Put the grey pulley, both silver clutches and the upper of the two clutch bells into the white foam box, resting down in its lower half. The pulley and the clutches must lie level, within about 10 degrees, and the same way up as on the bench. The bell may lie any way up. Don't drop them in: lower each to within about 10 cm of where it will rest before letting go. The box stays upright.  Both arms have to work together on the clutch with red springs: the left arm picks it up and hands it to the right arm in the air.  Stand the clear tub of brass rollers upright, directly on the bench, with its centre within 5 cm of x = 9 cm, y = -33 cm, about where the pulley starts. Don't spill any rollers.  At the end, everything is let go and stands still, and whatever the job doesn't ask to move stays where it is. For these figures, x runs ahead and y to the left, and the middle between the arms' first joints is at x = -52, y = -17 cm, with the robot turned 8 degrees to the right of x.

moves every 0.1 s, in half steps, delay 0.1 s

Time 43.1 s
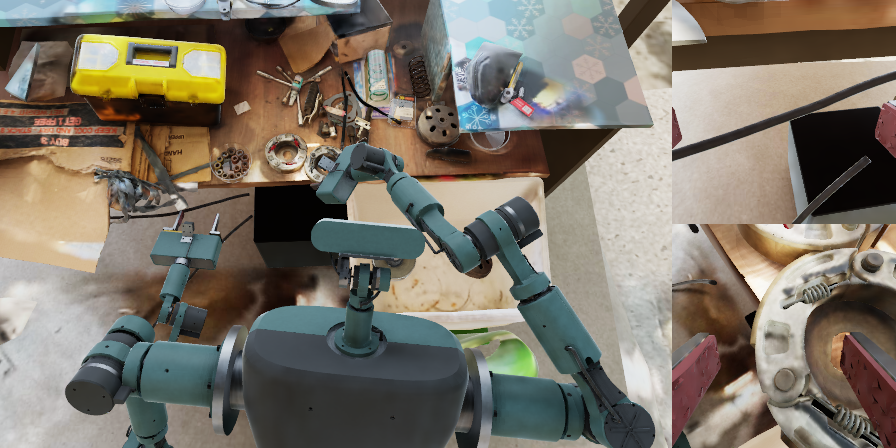C570 R490768379446579530549500587054e553669302 L412784359508534594600499492086e402768218

R496518499498498500460
R500506498498500500460
R500500500500500500462
R498500500500500500471
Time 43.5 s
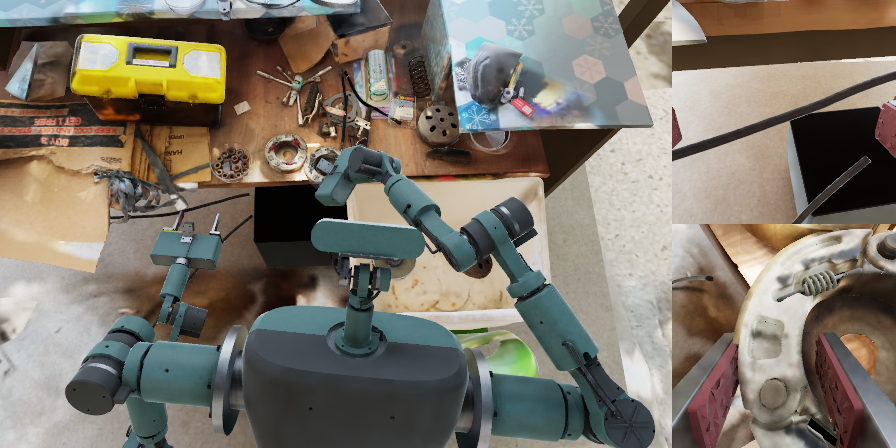C570 R489771379446579530549500587031e553672303 L412784359508534594600499492086e402768218

R500500500500500500471
R502500500500500500471
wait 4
R498486500
R498472498
R507456493
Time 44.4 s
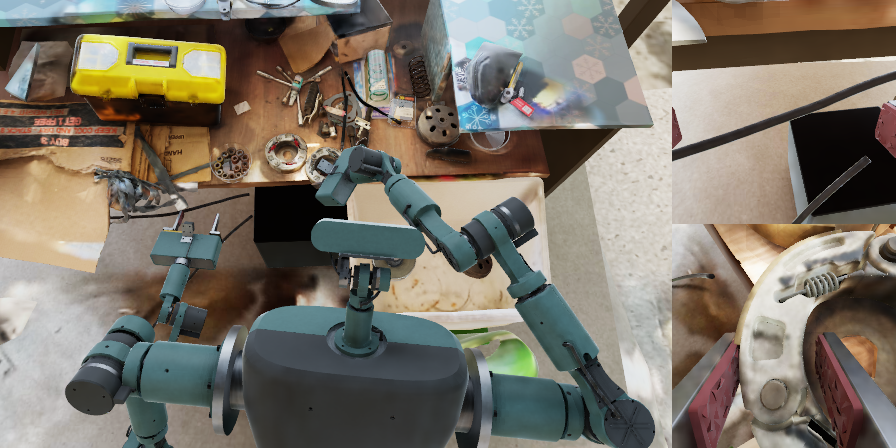C570 R490769378446579529548501587029e553669302 L412784359508534594600499492086e402768218

R512446489500500500473
R511454494500500500473
R509466494502500500473
R505484497
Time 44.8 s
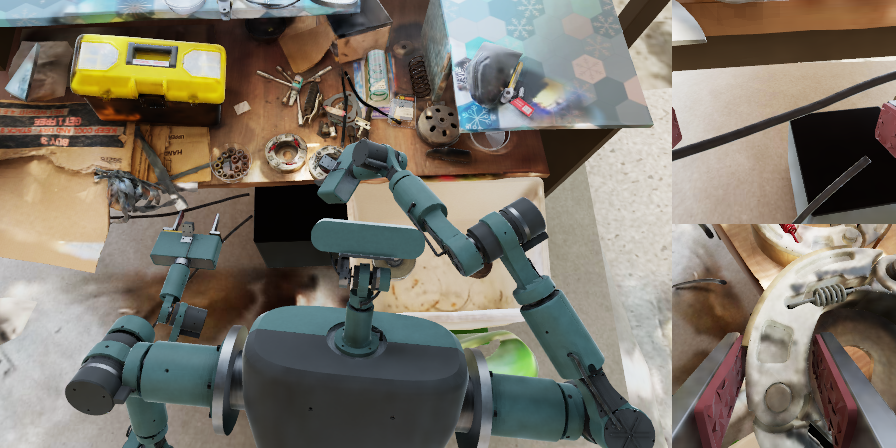C570 R492761375446580528549501587028e553663299 L412784359508534594600499492086e402768218

R500494502
hold
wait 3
R521500492
R541500481
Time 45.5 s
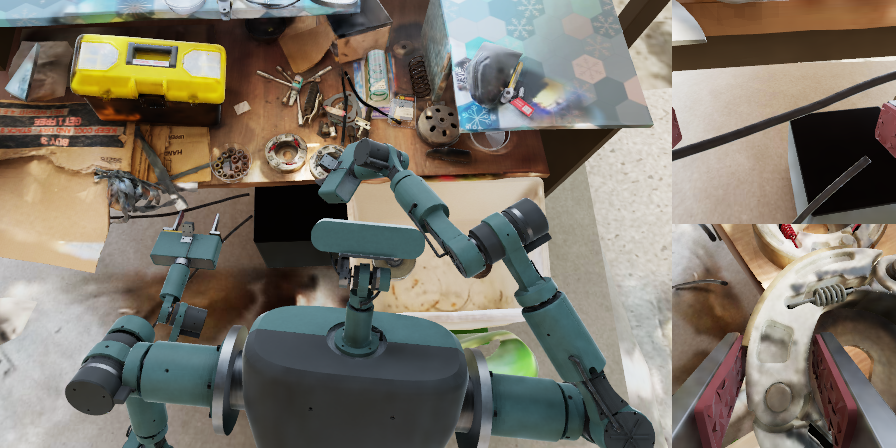C570 R493760374446579529548501588028e555659298 L412784359508534594600499492086e402768218

R571498467
R598498458
R611498451
R616496450
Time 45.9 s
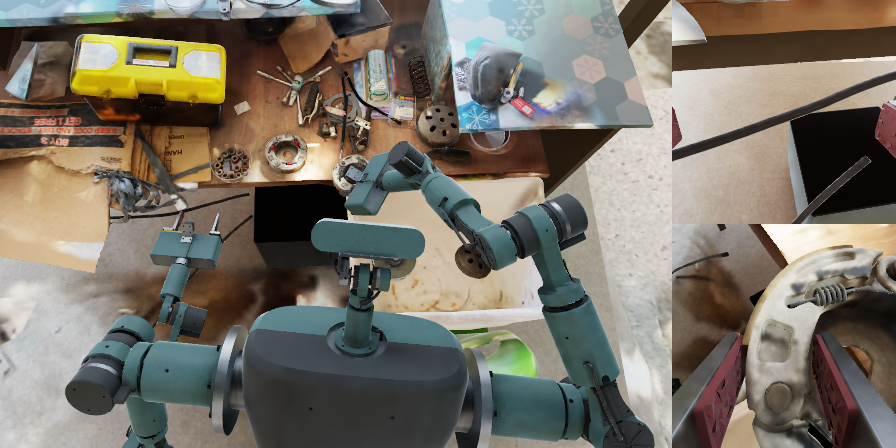C570 R513760365447579529547500588028e565648299 L412784359508534594600499492086e402768218

R618498450
R618500450
R617518452
R616534458498504502490
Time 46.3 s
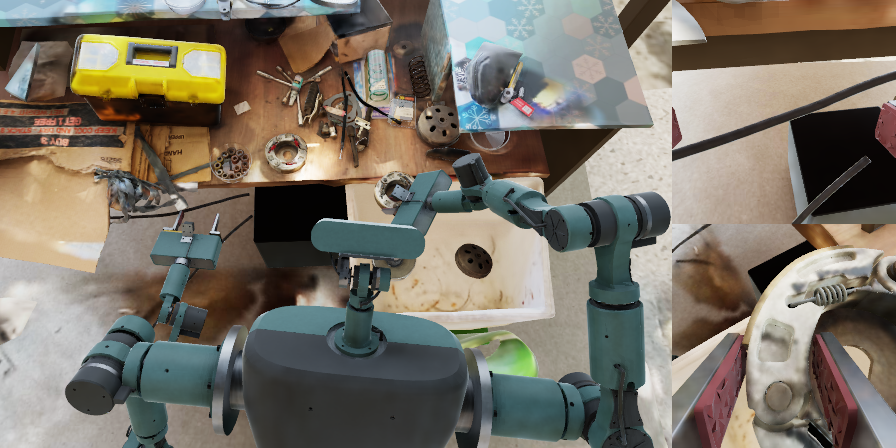C570 R539761354447579529547499588028e586641302 L412784359508534594600499492086e402768218

R605560465498506502490
R596578472498506502490
R585594479496506503490
R574604485
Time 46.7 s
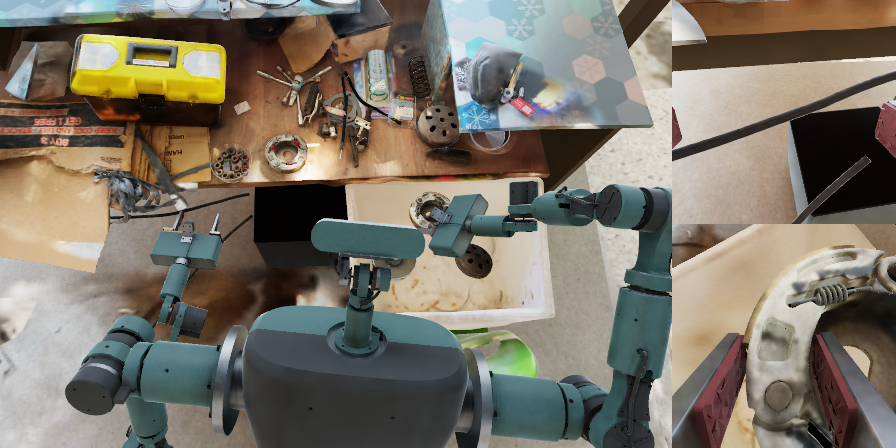C570 R558775348447579530549500587028e604647309 L412784359508534594600499492086e402768218

R569608488498504500490
R567612490
R550618496500504502490
R537624501
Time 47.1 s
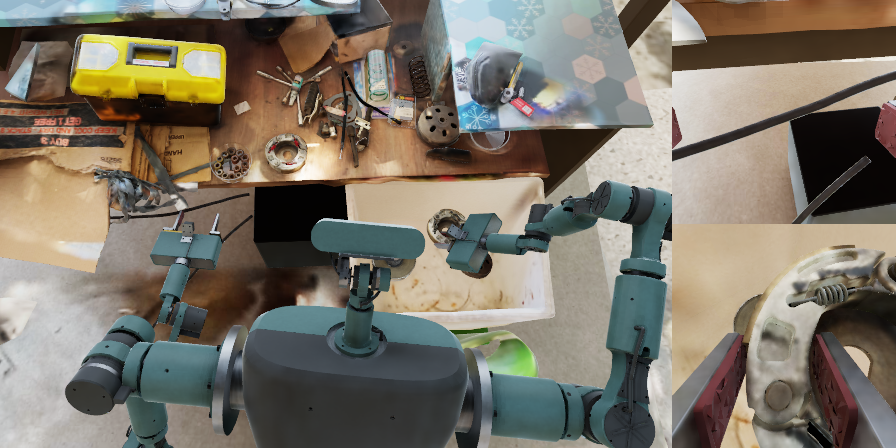C570 R574802347447579532552500586028e614672320 L412784359508534594600499492086e402768218

R520628508
R504628511
R499630515
R495630515
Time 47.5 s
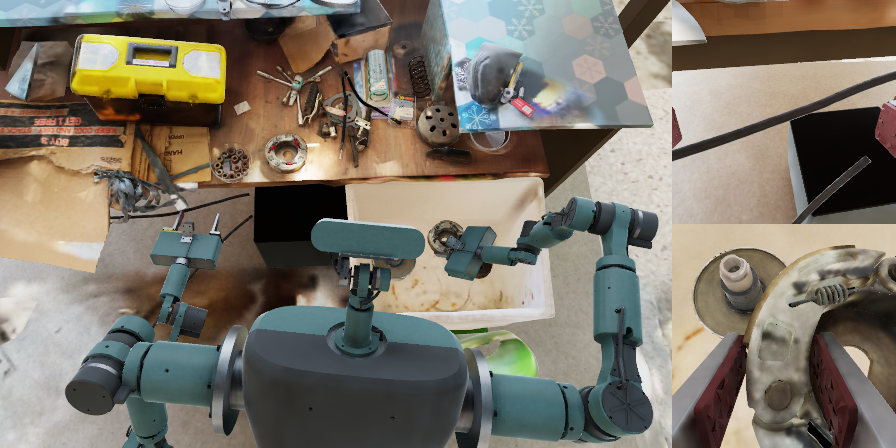C570 R577830350448579532553500585028e615699323 L412784359508534594600499492086e402768218

R498622511
R497612507
R496580501
R495552497
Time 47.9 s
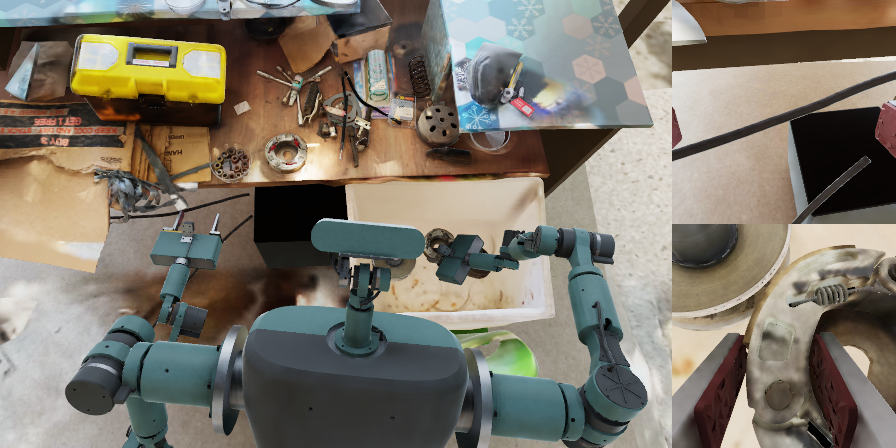C570 R577853351448579532553501585028e611721320 L412784359508534594600499492086e402768218

R498526498
R498506498
R498500500
hold
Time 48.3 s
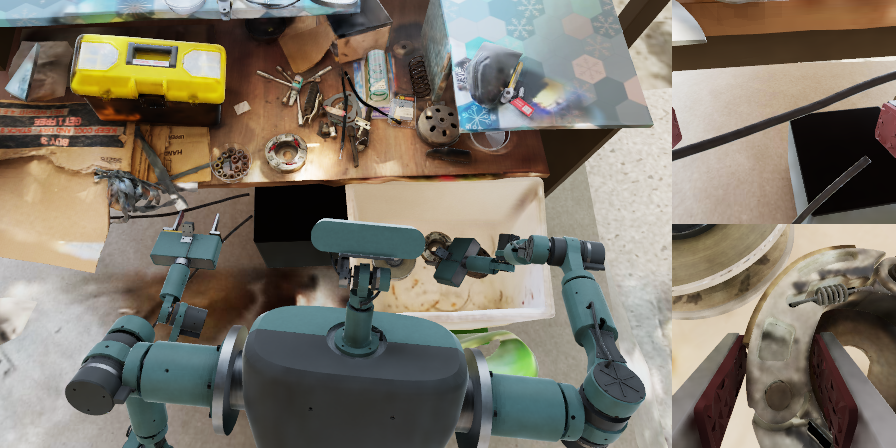C570 R577856351448579532552501585028e611727318 L412784359508534594600499492086e402768218

R498502500
R500504500
R500506498
R500500500
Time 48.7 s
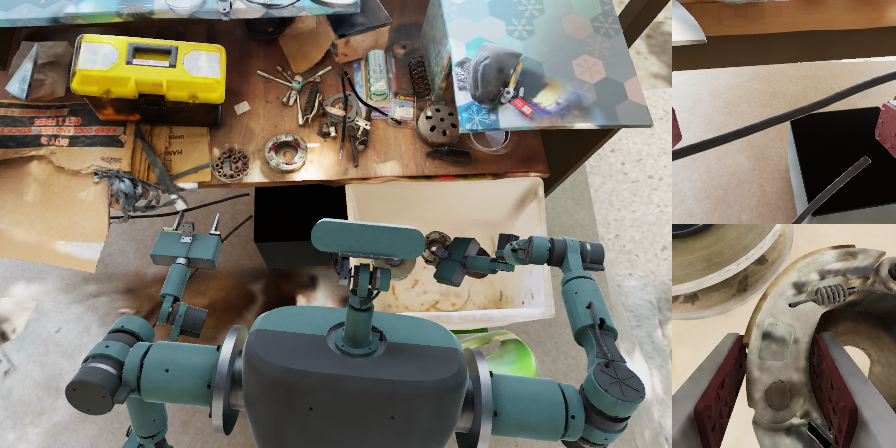C570 R577857352447579532552500586028e611727318 L412784359508534594600499492086e402768218

R500500500
hold
hold
R500500498500500500521
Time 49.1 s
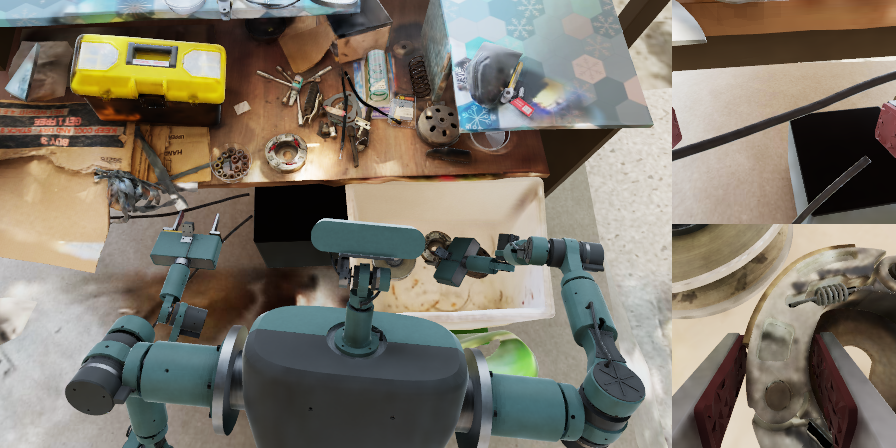C570 R577857352447579532552500586028e610728318 L412784359508534594600499492086e402768218

R500500498500500500521
R498500500500500500516
hold
hold
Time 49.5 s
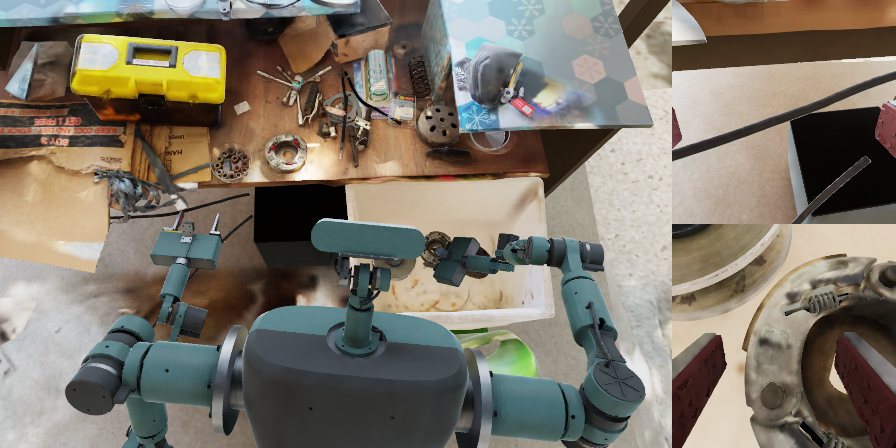C570 R577857352447579532552500585048e611725318 L412784359508534594600499492086e402768218

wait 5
R500480498 L507484493
R502458498 L515468483
R500426500 L527446474498502500500
R502400498 L539428470498504500500
R494384501500498502500 L550422486494512501500
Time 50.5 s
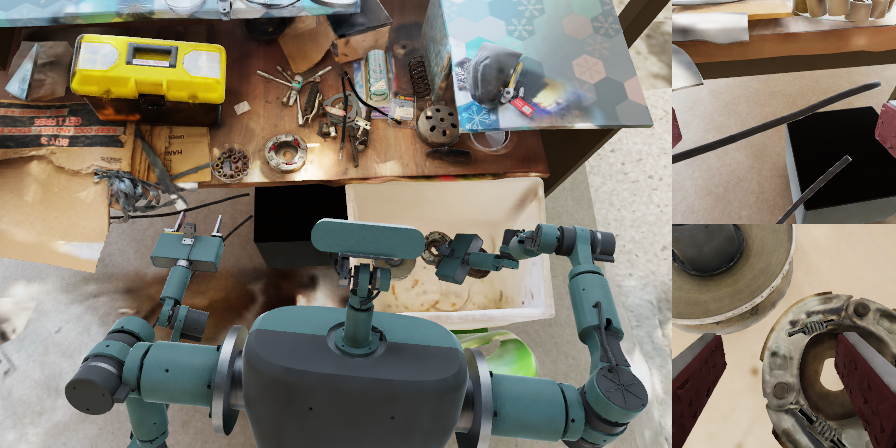C570 R576842351447579532551500586048e612712322 L417773354510535593599500490086e403770220

R490378502500496502500 L559422500490520502500
R482378502502492502500 L571430518489526504500
R474380501502488502500 L573442530487528505500
R468382502503486504500 L576456544489528506492
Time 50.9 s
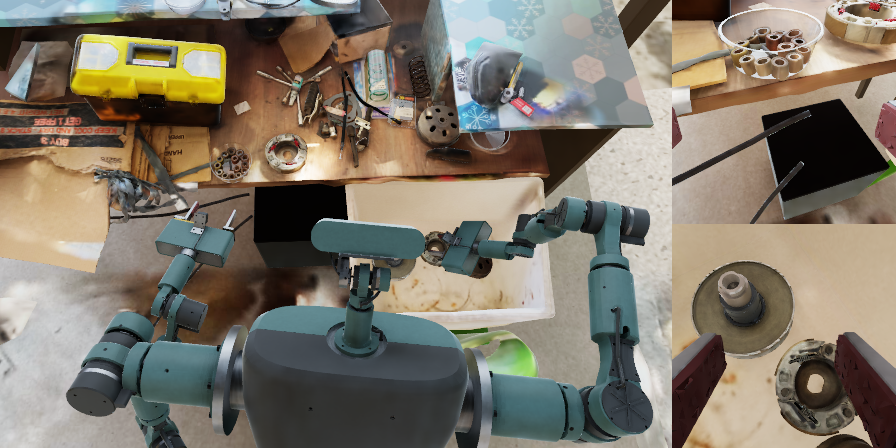C570 R572815352444577530547500588048e611687323 L432760356524545586596500473086e402776242

R466382505503486504500 L578472554489528508492
R466384505501486504500 L579484556486528509492e478486672
R464386503503484504500 L577488558486528509494e483472657
R454390505502482502500 L575490560487528509492
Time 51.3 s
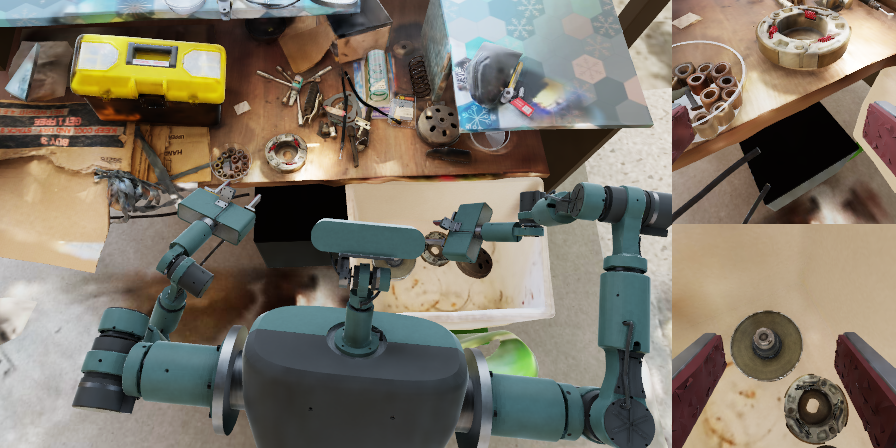C570 R564790352438575524537500593048e604666318 L449756367539556573588502452073e399776278

R444394507502482500500 L575494560487528507494
R431406512502482500500 L568494554489524506494
R420414516502482498500 L560492547489522506495
R410426518501482496506 L544494534491516504500
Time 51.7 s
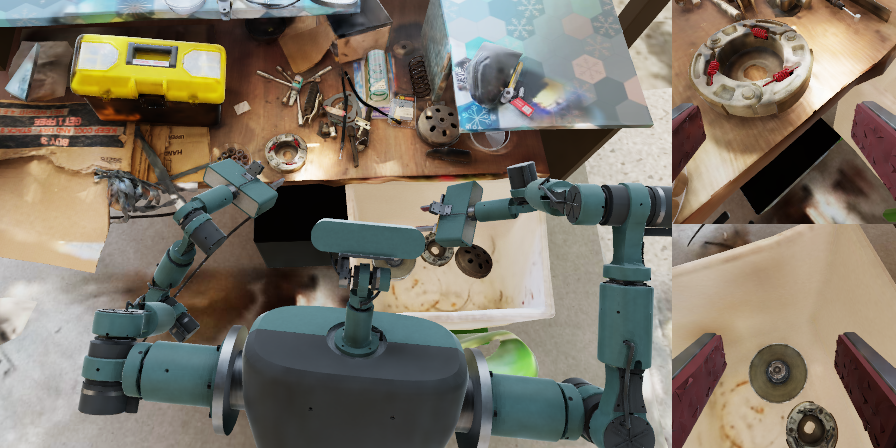C570 R550770354436575516525501597048e591651311 L464756379548565559577501436063e400769299

R404436519501480496506 L529494523495510503500
R402440520501480496505 L515498511
R402442520501482496500 L503498504e520504496
R409448516499482496500 Le523508491
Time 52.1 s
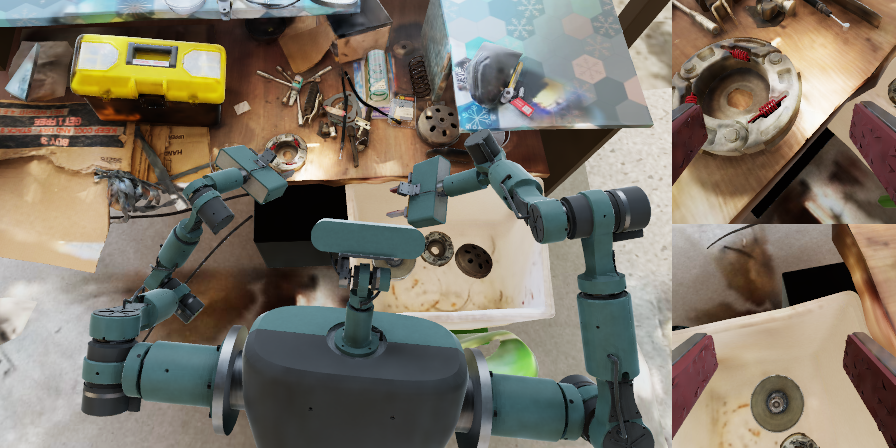C570 R529756359437577508512500599057e576648304 L467756382549567555574501433063e403765307

R415452515499484496500
R439466512502488498500
R463480508502492498500
R482490504
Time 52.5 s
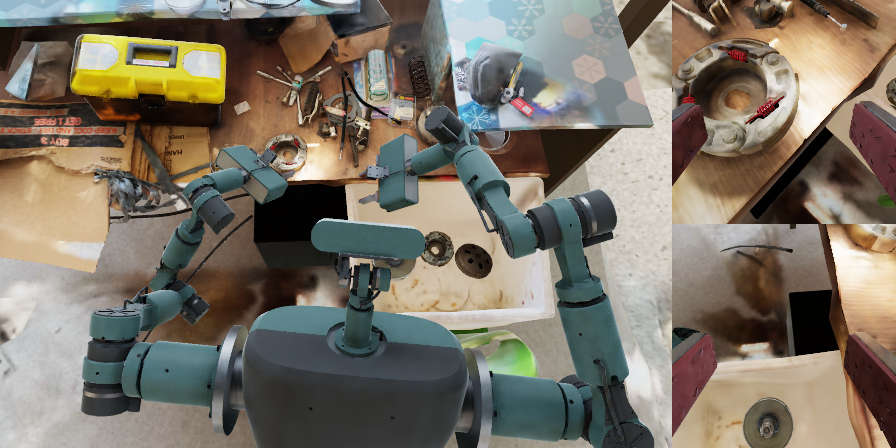C570 R516748362437578502503500600057e568649301 L468756382550567555574500433063e405765306

R496498499 Le509504494
Le509504494
hold
hold
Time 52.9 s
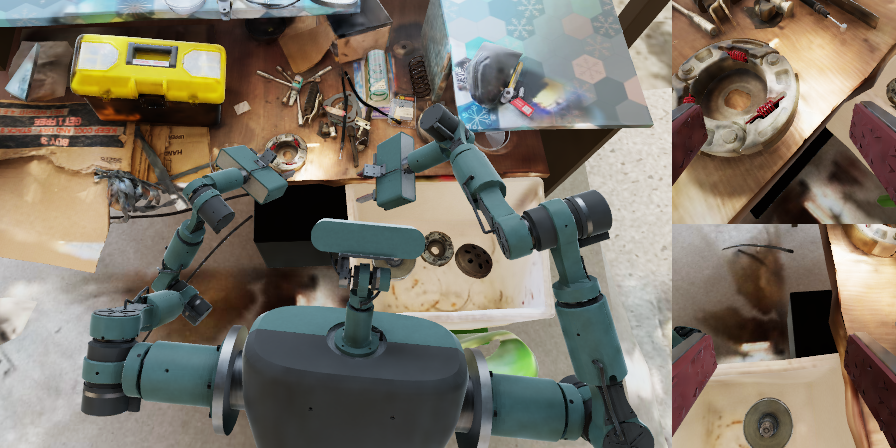C570 R514747362438578502503499600057e567649301 L467756382550567555574500433063e406766305

hold
L511510512500500500495
L519520525502500500495
L530532537502500500494
L535540544500500500495
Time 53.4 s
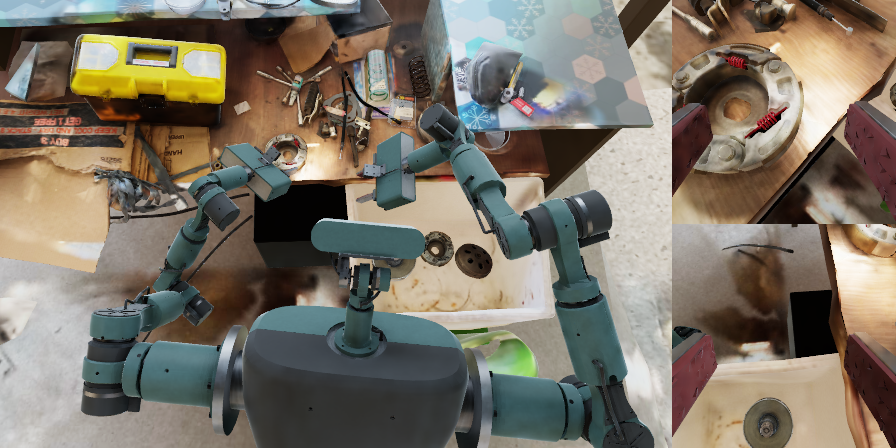C570 R514747362438578502503499600057e567649301 L471760387550567556574501433055e408766305

L527540533e529506490
L517540521e525510483
L513536512
L507532507
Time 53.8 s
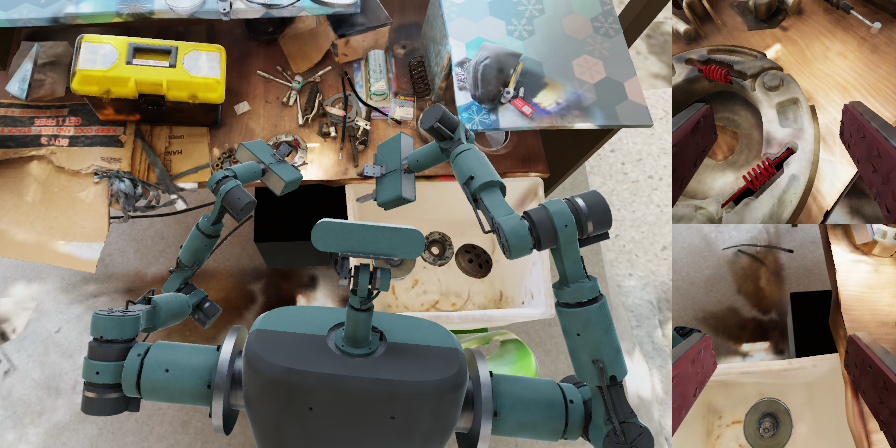C570 R514747362438578502503499600057e567649301 L476768392550567556574501433054e412767303

L505516503500500498460
L502502500500500498460
L500498500500500500462
L500500500500500500472
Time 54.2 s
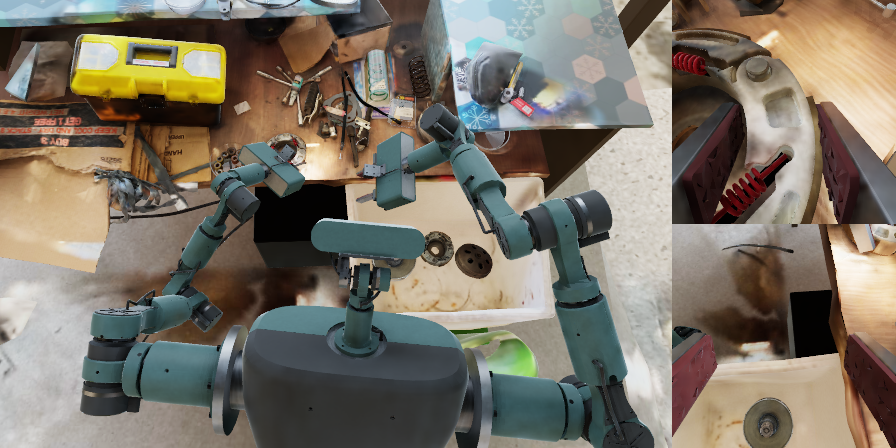C570 R514747362438578502503499600057e567649301 L477771393550567555574501432030e412768302

L500500500500500500472
L500500500500500500472
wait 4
L500480500
L500458500
L509456486500506500490
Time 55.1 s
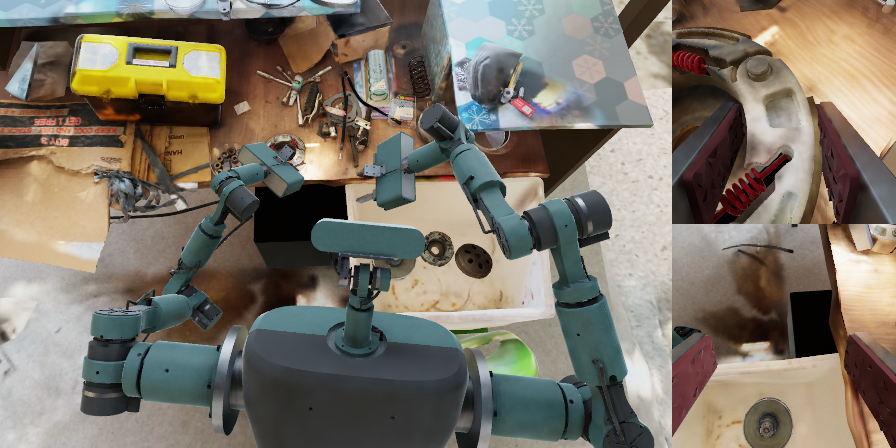C570 R514747362438578502503499600057e567649301 L476769392549568554575499433029e413767303

L521456471502514500490
L534476446502526502490e516500499
L549494427502534502490e516508487
L553502420500536500490
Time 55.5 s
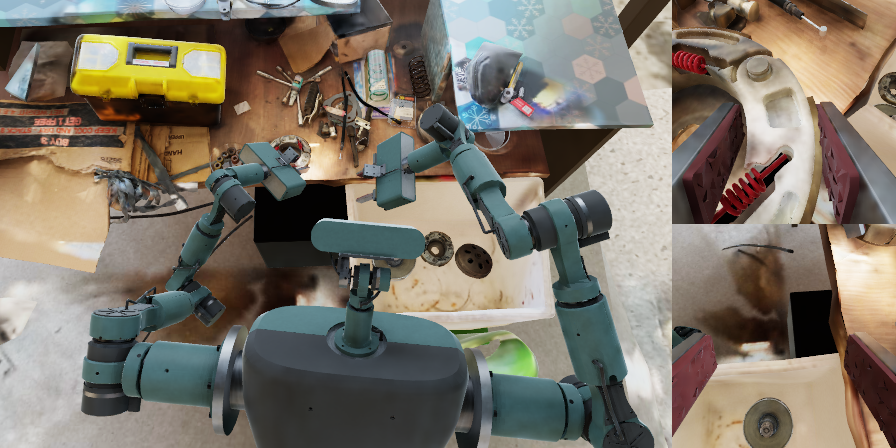C570 R514747362438578502503499600057e567649301 L483763381557568546562500422029e414766305

L552502416500538500490
L552502416500538500490
L552504416500538500490
L552502416502538500490e522506487
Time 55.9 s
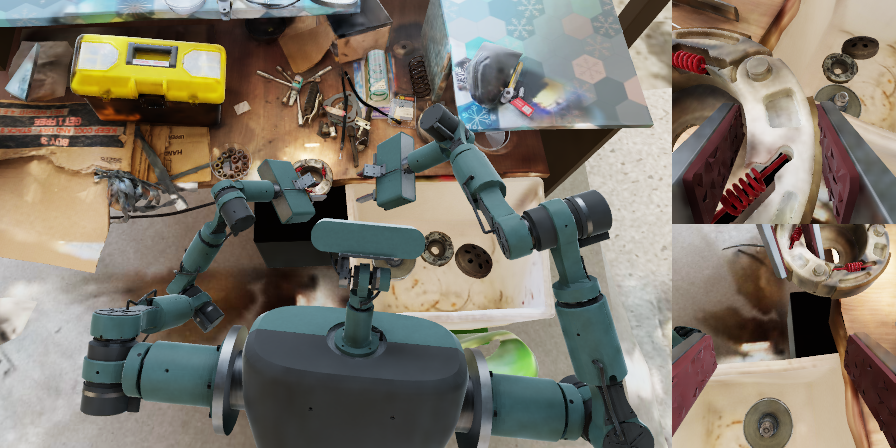C570 R514747362438578502503499600057e567649301 L494764363568568527537499407029e415767302

L552502416502538500490e530506486
L550502423500534498490
L547500427500532498490
L532500449500524500490
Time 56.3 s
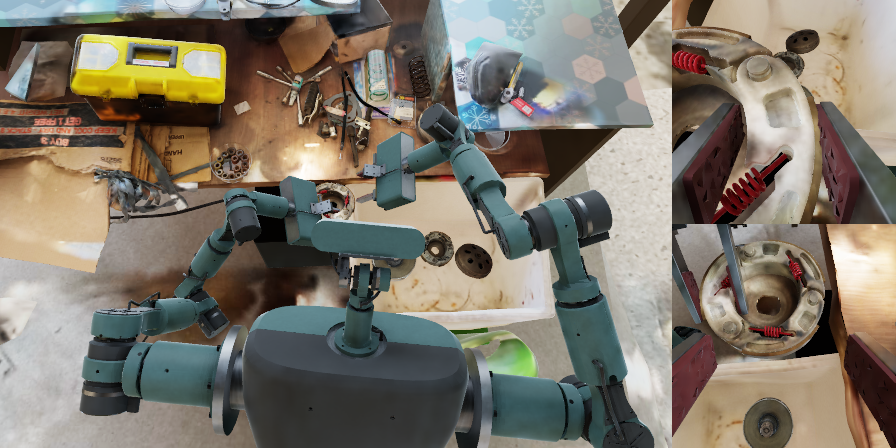C570 R514747362438578502503499600057e567649301 L505765346573568508512499401029e419768301

L522500467500516500490
L511498485502508500490e517502493
L503498495e514504491
hold
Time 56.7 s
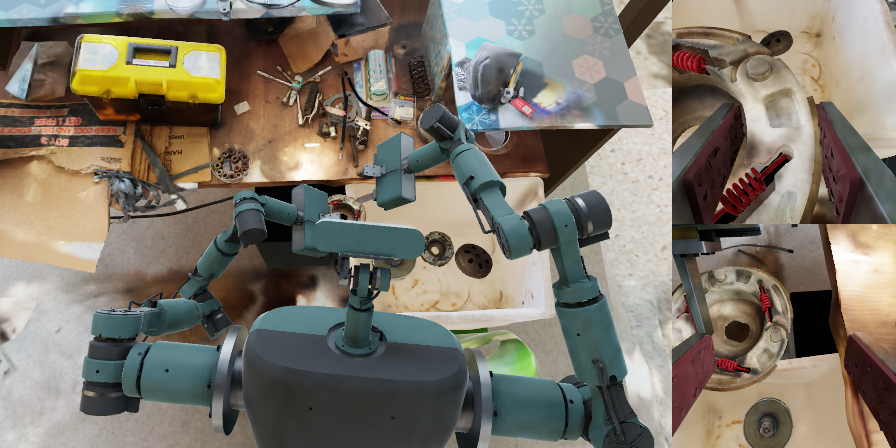C570 R514747362438578502503499600057e567649301 L508765341573568502504499400029e422768301

hold
hold
hold
hold
hold
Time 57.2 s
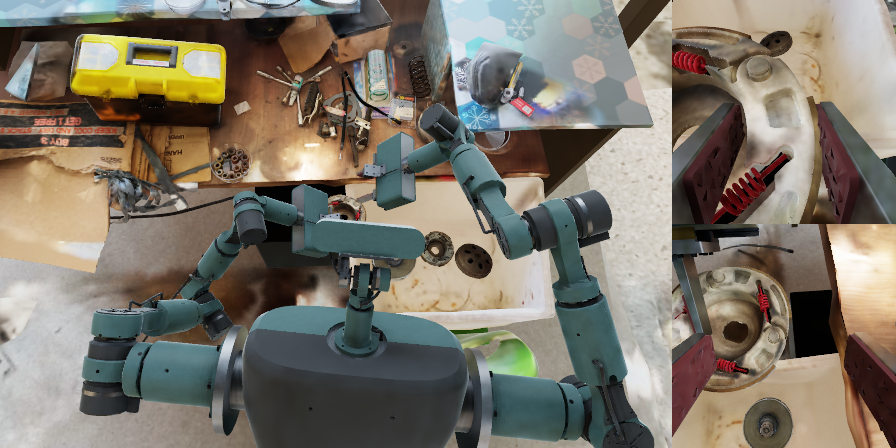C570 R514747362438578502503499600057e566650301 L508765341573568502504499400029e422768300

R489514498
R479528496
R468544494
R462554493
R472550493498500500495
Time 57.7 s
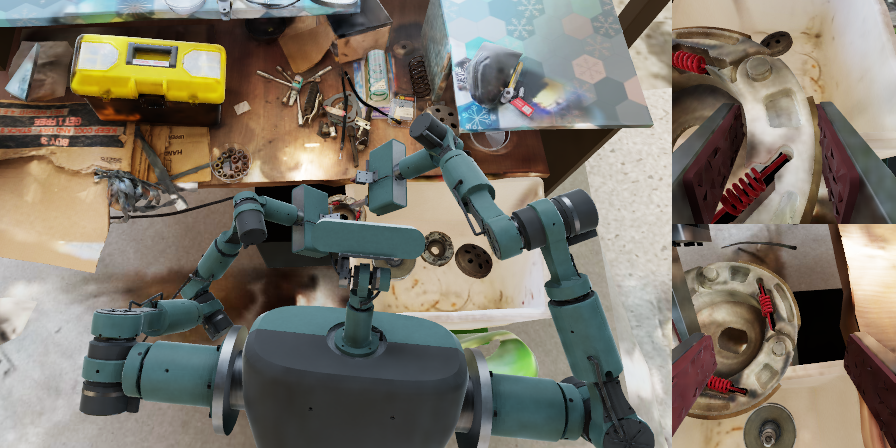C570 R509756360438579502503500600057e564654302 L508765341573568502504499400029e422768300

R481542496500498500495
R487536498
R492530500
R496516501498500500460
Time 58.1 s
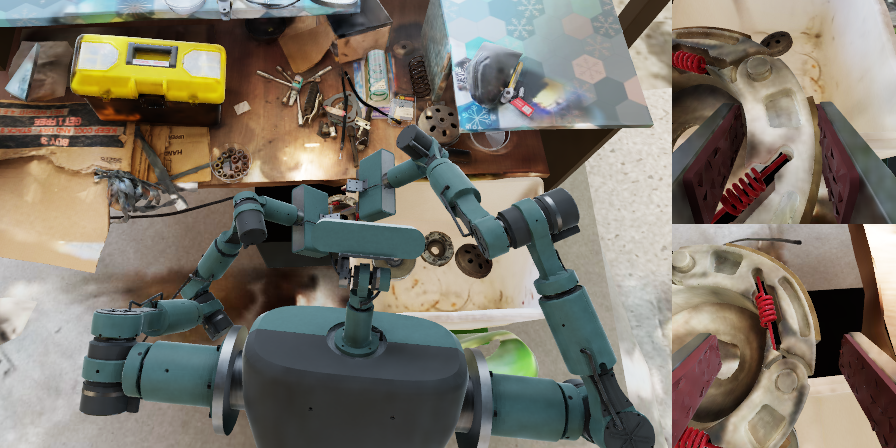C570 R505764360438579501502500600053e562660305 L508765341573568502504499400029e422768300

R500504500498500500460
R500500500500500500464
R500500498502498500472
R500500498502498500472
